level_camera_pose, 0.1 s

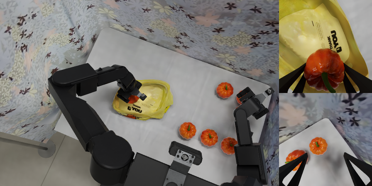R 563 1174 310, 45 83 32, 58 0 -82, 99. L -34 1245 362, 14 98 -16, -60 -4 -80, 77. Camera 1297, 1 96 29, 100 -1 0
R641793327545583532558500418099 L491811341514598484440496420077

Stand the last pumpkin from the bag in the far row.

R641793327545583532558500418100 L496800339518597486439500421065
